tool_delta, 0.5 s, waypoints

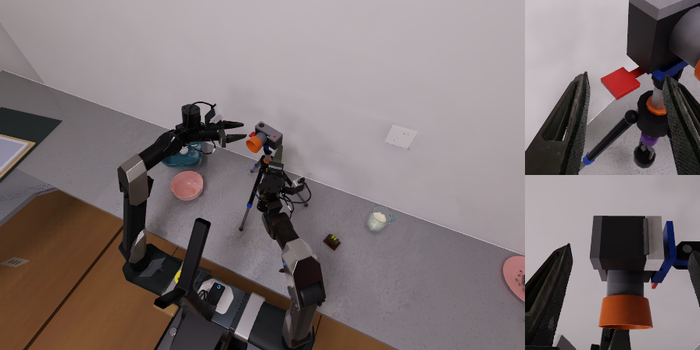R 58 714 589, 23 -2 97, -3 100 3, 72. L -73 711 706, 95 16 26, 26 3 -97, 46. Camera 1152, 0 81 59, 100 0 0

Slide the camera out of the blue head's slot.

R484502508499507500499 L499497513499499498499
